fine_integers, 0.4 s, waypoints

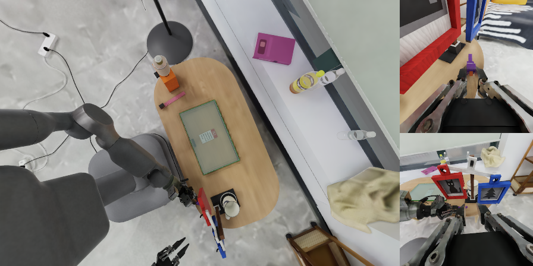R 189 -327 206, 84 13 -53, 14 -99 -1, 29. L 278 -259 33, 34 -79 -50, -92 -39 -1, 17. Camera 411 54 841, 2 6 -100, 93 -37 0
18876,-32742,20565,-26716,-1883,-14879,2896,27757,-25863,3302,19428,-12878,11250,1700

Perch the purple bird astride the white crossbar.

16718,-34215,21209,-26981,-2623,-14149,3040,25209,-26468,8117,19153,-13091,11098,0
